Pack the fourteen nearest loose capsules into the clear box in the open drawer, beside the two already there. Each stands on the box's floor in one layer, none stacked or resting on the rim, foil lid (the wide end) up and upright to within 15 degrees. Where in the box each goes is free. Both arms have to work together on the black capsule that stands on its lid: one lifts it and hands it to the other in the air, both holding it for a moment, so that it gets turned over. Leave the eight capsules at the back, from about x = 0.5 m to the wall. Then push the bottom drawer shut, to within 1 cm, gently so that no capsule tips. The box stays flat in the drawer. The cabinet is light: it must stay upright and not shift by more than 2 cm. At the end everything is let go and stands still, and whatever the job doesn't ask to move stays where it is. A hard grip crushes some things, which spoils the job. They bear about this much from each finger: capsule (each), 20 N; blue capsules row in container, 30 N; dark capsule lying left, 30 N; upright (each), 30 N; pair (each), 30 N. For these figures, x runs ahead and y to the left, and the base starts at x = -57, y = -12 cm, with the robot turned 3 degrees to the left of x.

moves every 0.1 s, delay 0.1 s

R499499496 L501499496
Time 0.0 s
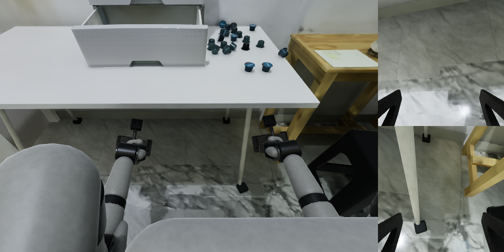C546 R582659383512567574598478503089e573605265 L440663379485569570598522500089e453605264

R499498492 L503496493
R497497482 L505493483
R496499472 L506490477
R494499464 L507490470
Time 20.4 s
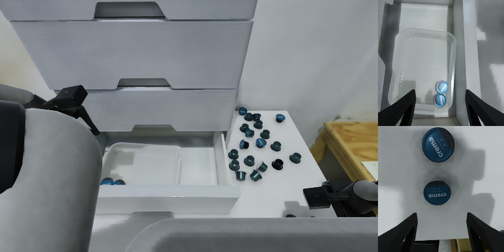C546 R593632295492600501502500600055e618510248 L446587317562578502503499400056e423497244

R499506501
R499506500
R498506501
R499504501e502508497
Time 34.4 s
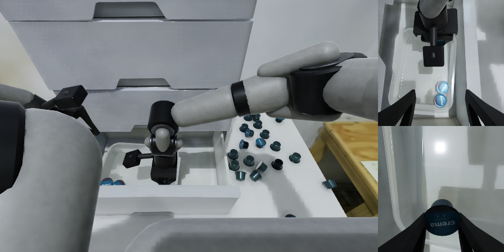C546 R482636318492599490497510599034e551540309 L446587317562578502503499400056e423497244

R500505500
R500502501501500500514
hold
hold
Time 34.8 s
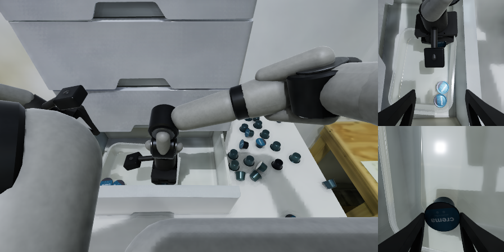C546 R482637318492599490497510599046e551541309 L446587317562578502503499400056e423497244

R500500499500500500496
hold
R500499499
R500495500
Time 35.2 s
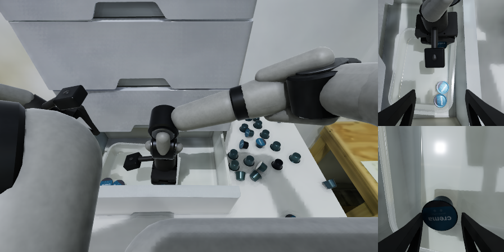C546 R482637318492599490497510600043e551541309 L446587317562578502503499400056e423497244

R500491501
R500480503
R502471503
R501460506501502500500e510481501
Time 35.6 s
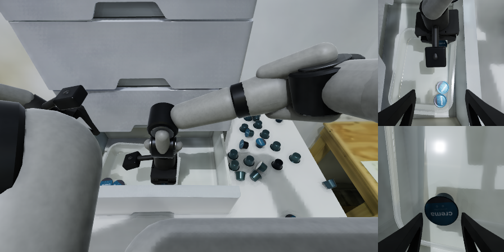C546 R482632318492599491497509600043e552538309 L446587317562578502503499400056e423497244

R502454506e510479500
R505454506501501500500
R509455505502501499500
R519463500
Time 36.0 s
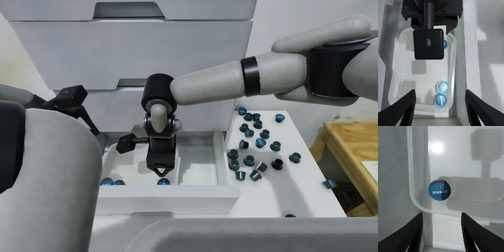C546 R483615319493599492498507600043e557530308 L446587317562578502503499400056e423497244

R526469497
R535481496501502499505
R537488495501502500505
R535492493e530481488
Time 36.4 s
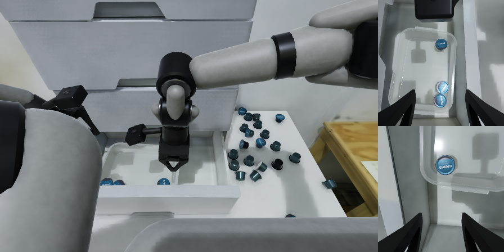C546 R494607317492599493498507600046e567522306 L446587317562578502503499400056e423497244

R535494493e529481486
R536494492501501499500
R537495491
R525497496
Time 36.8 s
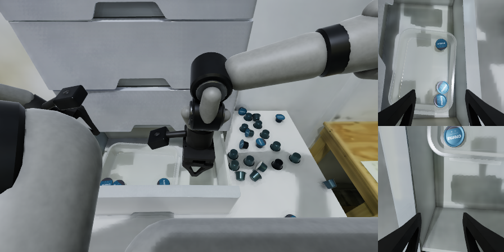C546 R508606313493600494498506600046e578517301 L446587317562578502503499400056e423497244

R525496495500502500505
R529496491500501501505
R538496489
R525496495
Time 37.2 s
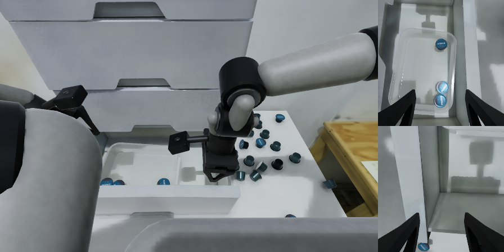C546 R520606310492600494499506600050e588514294 L446587317562578502503499400056e423497244

R524497495501501499500
R529500491
R537501488
R523498495
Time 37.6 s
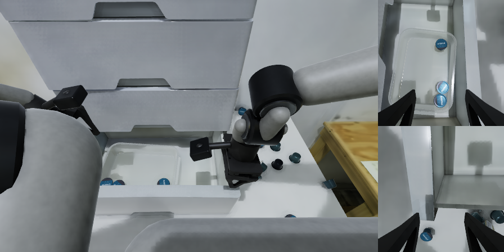C546 R529607307493600495499505600050e595511287 L446587317562578502503499400056e423497244

R521501495501501501500
R527505492
R537508488500502499500
R521502496
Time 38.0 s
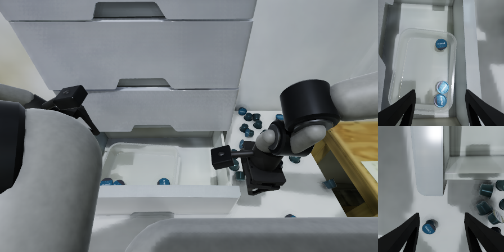C546 R542610304493600496500504600050e602508277 L446587317562578502503499400056e423497244

R519504495
R525509492501500501500
R534512489
R520505495
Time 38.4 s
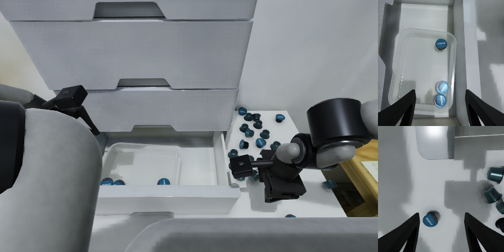C546 R552615301493600497500503600050e607507269 L446587317562578502503499400056e423497244

R521505496501501499500
R527509494e505495479
R535513490500502499500
R523505498
